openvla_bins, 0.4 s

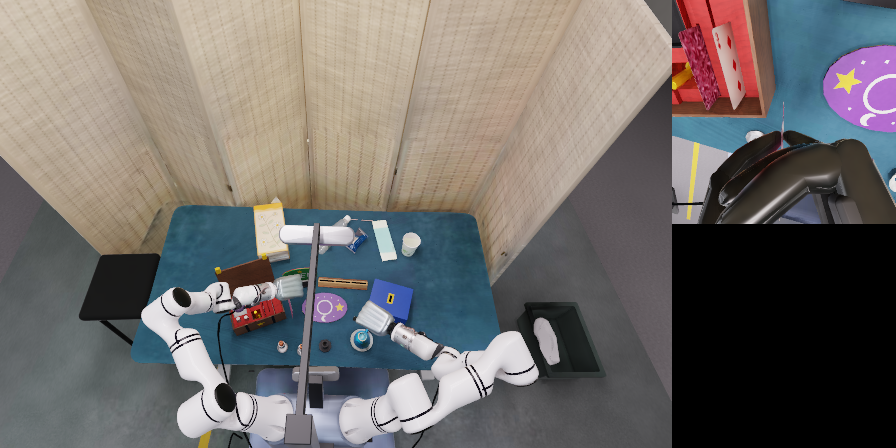R 102 341 1230, -26 62 74, -84 -52 15, 28, tips -23 102 114, -42 124 138, -43 79 93, -54 79 74, -68 84 61. L -175 265 1351, -8 70 70, 95 -16 27, 1, tips 25 101 108, 51 106 129, 49 78 87, 63 78 74, 72 83 55. Camera 1402, 2 -56 -83

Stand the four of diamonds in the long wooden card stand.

124 137 124 147 124 106 62 128 128 128 128 128 128 128 128 128 128 128 128 128 128 128 161 139 119 108 127 132 0 128 128 128 128 128 128 128 128 128 128 128 128 128 128 128
